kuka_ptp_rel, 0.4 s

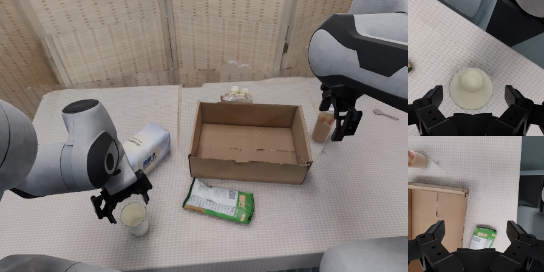R joints 0 -41 -1 -153 0 113 46, 335 -254 319, 1 1 -100, -100 3 -1, 85. L joints -15 -22 19 -172 3 140 101, 264 237 113, -18 -9 -98, -55 84 2, 85. Camera -112 44 825, 65 -2 -76, -7 -100 -3

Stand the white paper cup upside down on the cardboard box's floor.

L: PTP_REL {A1 -2.65, A2 6.37, A3 1.99, A4 -0.28, A5 -3.67, A6 6.54, A7 3.02}
